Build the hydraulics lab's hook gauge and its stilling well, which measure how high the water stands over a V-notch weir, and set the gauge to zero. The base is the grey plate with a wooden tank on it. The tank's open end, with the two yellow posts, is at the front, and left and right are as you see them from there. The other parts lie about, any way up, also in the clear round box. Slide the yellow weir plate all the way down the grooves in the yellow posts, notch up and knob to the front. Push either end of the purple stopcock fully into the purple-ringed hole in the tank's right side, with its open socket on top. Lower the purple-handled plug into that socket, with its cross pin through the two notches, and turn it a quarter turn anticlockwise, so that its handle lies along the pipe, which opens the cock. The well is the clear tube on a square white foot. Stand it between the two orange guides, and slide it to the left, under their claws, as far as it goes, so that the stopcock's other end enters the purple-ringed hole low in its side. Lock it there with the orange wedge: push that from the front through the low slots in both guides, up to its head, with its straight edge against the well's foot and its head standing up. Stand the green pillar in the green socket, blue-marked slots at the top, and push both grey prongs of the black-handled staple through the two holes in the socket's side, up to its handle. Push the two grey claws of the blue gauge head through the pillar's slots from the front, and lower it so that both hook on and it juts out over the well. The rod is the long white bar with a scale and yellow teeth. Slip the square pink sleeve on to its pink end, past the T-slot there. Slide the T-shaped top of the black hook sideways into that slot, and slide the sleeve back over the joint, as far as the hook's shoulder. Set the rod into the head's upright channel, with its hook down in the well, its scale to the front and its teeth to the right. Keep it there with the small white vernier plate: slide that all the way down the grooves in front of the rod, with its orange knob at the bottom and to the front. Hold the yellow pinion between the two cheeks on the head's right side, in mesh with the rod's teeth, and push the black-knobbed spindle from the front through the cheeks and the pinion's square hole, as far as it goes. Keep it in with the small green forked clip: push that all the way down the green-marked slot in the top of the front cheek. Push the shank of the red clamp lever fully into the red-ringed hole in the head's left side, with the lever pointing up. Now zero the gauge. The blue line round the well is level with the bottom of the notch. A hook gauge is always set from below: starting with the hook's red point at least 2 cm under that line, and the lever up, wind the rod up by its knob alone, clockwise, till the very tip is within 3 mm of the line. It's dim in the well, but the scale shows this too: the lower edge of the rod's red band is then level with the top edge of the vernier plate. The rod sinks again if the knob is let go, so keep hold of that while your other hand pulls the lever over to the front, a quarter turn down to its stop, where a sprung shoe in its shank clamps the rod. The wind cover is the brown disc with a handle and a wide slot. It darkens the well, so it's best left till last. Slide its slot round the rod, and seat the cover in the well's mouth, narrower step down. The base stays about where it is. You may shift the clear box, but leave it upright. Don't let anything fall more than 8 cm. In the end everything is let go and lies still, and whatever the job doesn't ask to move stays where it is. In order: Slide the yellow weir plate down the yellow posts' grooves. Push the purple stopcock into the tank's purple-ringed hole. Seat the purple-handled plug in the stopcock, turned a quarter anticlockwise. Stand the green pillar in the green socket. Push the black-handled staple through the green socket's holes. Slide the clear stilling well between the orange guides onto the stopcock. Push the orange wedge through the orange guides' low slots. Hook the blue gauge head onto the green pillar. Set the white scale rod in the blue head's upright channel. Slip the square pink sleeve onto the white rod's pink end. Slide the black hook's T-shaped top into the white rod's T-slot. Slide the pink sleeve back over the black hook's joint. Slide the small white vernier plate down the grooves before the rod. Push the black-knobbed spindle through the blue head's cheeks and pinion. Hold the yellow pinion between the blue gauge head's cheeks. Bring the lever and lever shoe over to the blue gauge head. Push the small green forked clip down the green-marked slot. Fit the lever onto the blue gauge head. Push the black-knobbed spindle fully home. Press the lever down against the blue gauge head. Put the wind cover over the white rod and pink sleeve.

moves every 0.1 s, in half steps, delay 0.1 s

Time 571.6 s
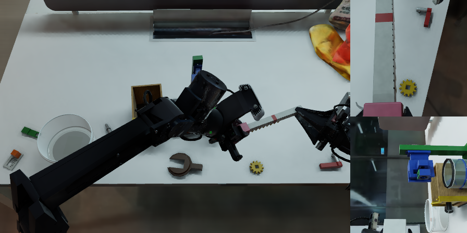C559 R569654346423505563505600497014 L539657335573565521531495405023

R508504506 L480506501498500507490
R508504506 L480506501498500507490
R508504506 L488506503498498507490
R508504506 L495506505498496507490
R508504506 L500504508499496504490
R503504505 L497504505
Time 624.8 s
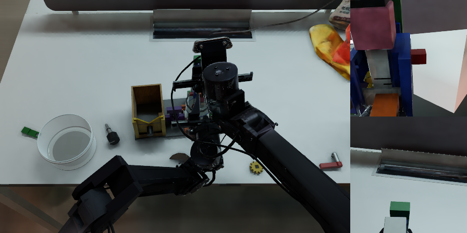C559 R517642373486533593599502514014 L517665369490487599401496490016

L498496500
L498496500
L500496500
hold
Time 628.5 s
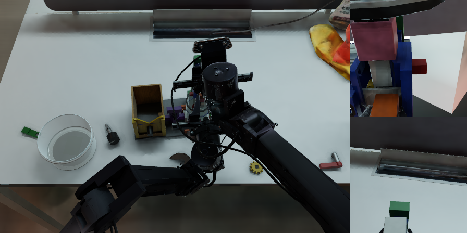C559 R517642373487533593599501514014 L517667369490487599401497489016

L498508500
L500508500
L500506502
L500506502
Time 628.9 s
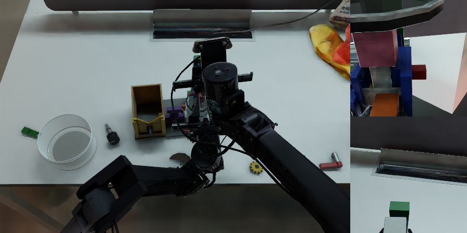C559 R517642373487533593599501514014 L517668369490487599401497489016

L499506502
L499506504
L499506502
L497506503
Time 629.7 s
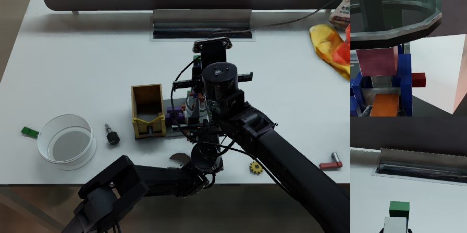C559 R517642373487533593599501514014 L517670369489488599401496489016

L500502500500496500490
hold
L500504500
L500504500
L500504500
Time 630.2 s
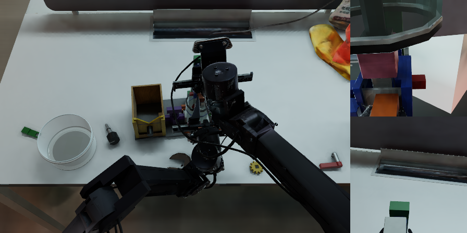C559 R517642373487533593599501514014 L517671369488487599401497488016

L502504501
L500504502
L500506502
L500504502
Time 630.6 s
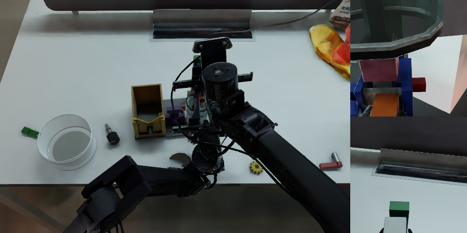C559 R517642373487533593599501514014 L517671369488487598401497487016

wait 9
L500500500
L500498500
L500500500499498502514
L500500500499498502513
L500498500500500502510
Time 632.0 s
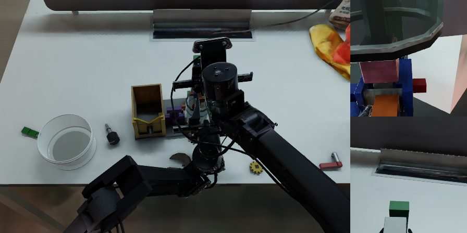C559 R517642373486534593599501514014 L517672369488488599401495487022

R505496503 L500486494504500493500
R505496503 L498482492504500491500
R505498503 L498484492504500491500
R505498503 L497486495504498493500
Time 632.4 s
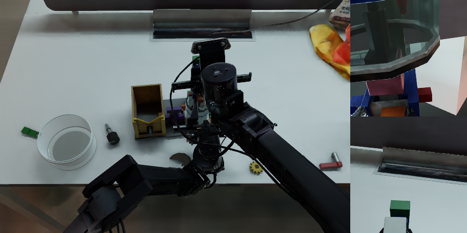C559 R517642373486534593599501515014 L517673370488489599401492487027

R505496503 L495486497503498495500
R505496503 L498490499
R505498503 L498494499
R502500501 L498496499
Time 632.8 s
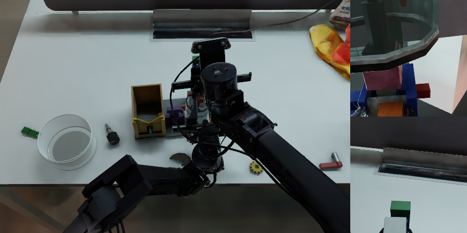C559 R517642373486534593599502515014 L517672370487488598401495486027

R502498501 L500496498
hold
hold
hold
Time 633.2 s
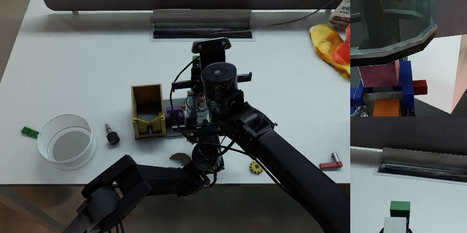C559 R517642373486534593599502514014 L516671369487488598401495486027

L502504500
L502504500
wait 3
R500510502 L502506485
R500520502 L504508466
R500528502 L507508453
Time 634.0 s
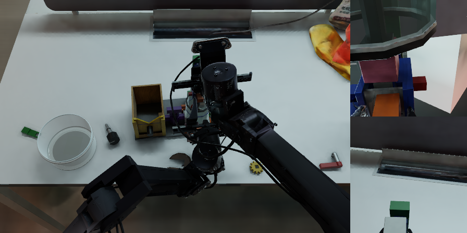C559 R517642373486533593599502514014 L517672368487488598401495486027

R500532500 L507504453
R500530500 L503500456
R500528500 L499500457
R500520500 L499498471
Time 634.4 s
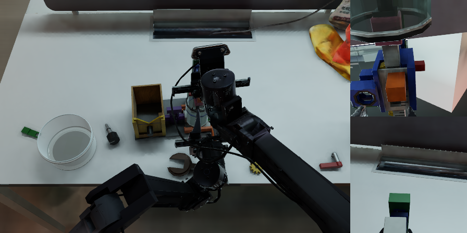C559 R517647373486533593599502514014 L518673359487488598401495486027

R500518502 L498498476
R500518500 L498500478
R500520500 L500500475
R500518500 L503500479
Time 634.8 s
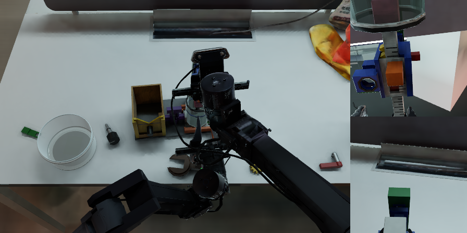C559 R517649373486533593599502514014 L519674354487488598401495486027

R500518500 L499500490
R500520500
R500518500
R500516500
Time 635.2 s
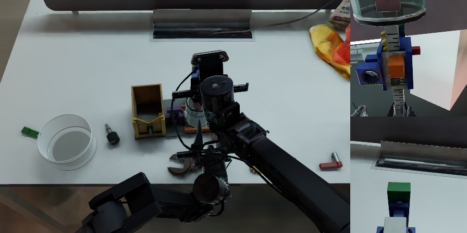C559 R517652373486533593599502514014 L519673352487487598401495486027

R500514500
R500516500
R500518500
R500512498
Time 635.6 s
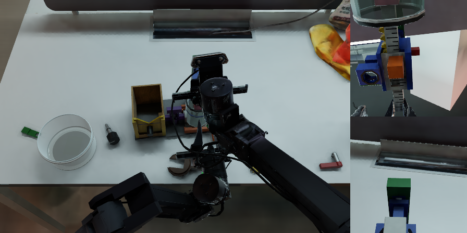C559 R517653374487533593599502514014 L519674352487488598401495486027

R500508498
R500506498
R500506498
R500506498
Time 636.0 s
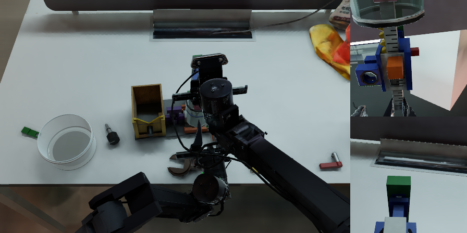C559 R517654374487533593599502514014 L519674352487488598401495486027

R500504500
R500504500
R500504498
R500504498
hold
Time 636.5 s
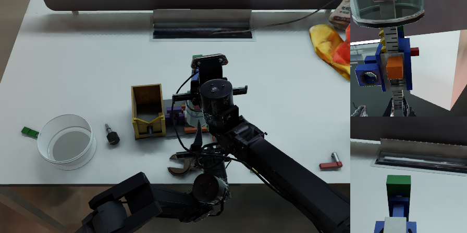C559 R517654374486533593599502514014 L519674352487488598401495486027

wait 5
R500502500500498500514
R500502500500498500511
R500502500500500500509
hold
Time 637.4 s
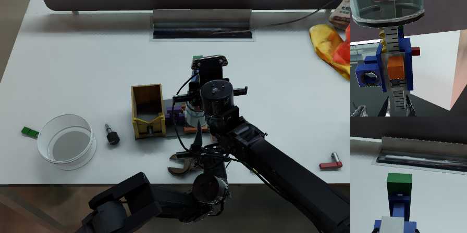C559 R517655373485534593599502515024 L519674352487488598401495486027

R500496500
R500496500
hold
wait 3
L483494498497504513519
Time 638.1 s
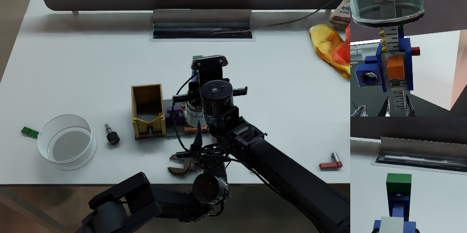C559 R517655373486533593599502514024 L519674352487488598401495486027

L465488499493508529519
L461484500489510538511
L463490501488512542500
L468498498489512544500
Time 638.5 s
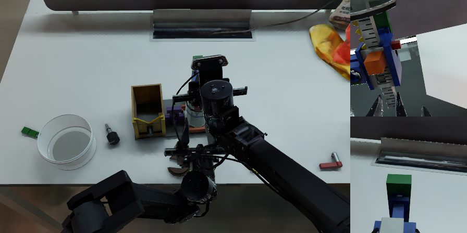C559 R517655373486533593599502514024 L512671352492490599403479490046

L472502497489512544500
R505492478 L472504497489512544500
R508486457 L470504497487512545500
R517496438496502501532 L474508496488512540500
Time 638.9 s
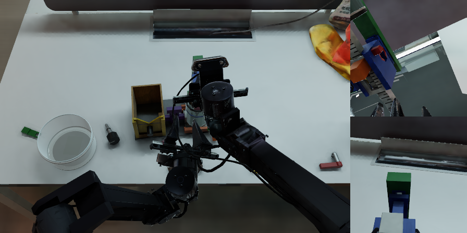C559 R517654371486533593599502514024 L506669350502497600411454500046

R526514433492504500532 L477510498489510538500
R527526446492504500519 L483512498491508531500
R530540455490506501500 L485512500491506529500
R535554458488508501500 L484512500491506529500
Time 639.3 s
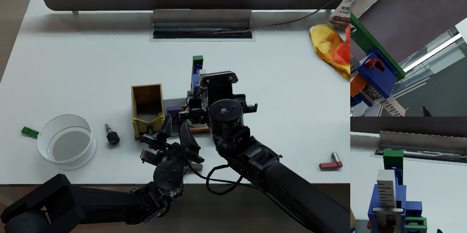C559 R522655360487535593599503513055 L501670350507503600422438508046

R541560459487510499500 L481512499491506529500
R530544472492508500500 L487510499493504522500
R528542472492506500500 L489512499493504522500
R533550467490508501500 L485514498492506525500
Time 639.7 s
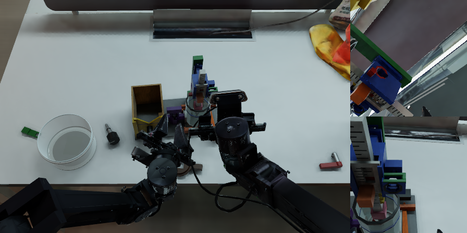C559 R528663353492540591600503508055 L498670350510509599432428513046

R542558461488510501500 L481512499493506529500
R532542471492508500500 L485510500495504522500
R532542471492508500500 L487512499493504522500
R537550466492508500500 L485514498492506525500
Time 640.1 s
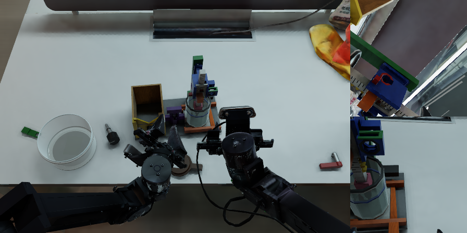C559 R534671346495545589600503504055 L495671349513513598442421518046

R543560458490510501500 L483514498491506529500
R532542471492508500500 L485514500493504522500
R530538472492508500500 L487516499494504524500
R537548466492510500500 L485516498492504527500
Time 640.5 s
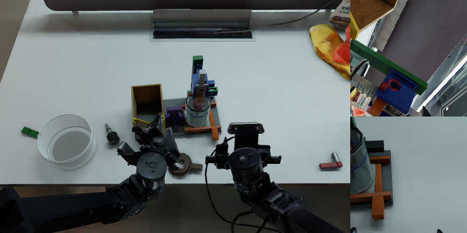C559 R539679340499549587600503500055 L493672349514519597454415523046

R544562456489512499500 L481514499491506529500
R533544469492508500500 L485514498493504522500
R532540471494508500500 L485516498493504522500
R536546464492508500500 L483518498492504527500
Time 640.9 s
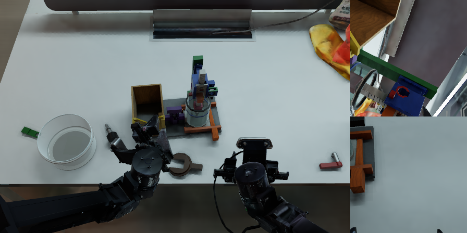C559 R546687333503553585600503495055 L490673349515524596466410528046

R544558454489510499500 L483514498493506529500
R533542467491508498500 L485514500493504522500
R533542467491510498500 L483514498494504526500
R538548462491510498500 L479518499492506533500
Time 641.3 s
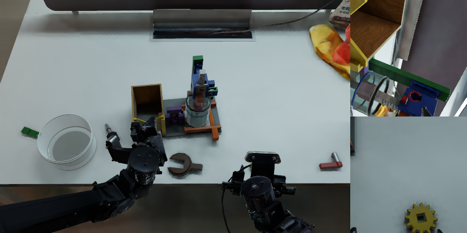C559 R551695326506557582600502491055 L487674348515530594479408532046

R538548462491510496500 L481516499491506531500
R522526480495506497500 L479520499490506534500
R511510493 L477518498489508538500
R505506497 L471520499489508544500
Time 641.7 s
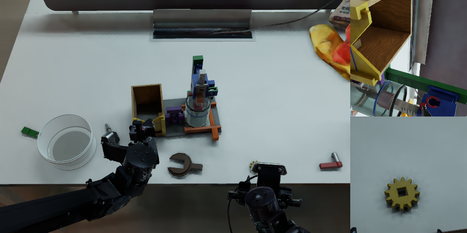C559 R556700321510559580599501487055 L484677348514537592498407538046

R505508497 L470522497489510546500
R505508497 L470524497487510547500
R505508497 L472524497487510547500
R505506497 L472524497489510546500
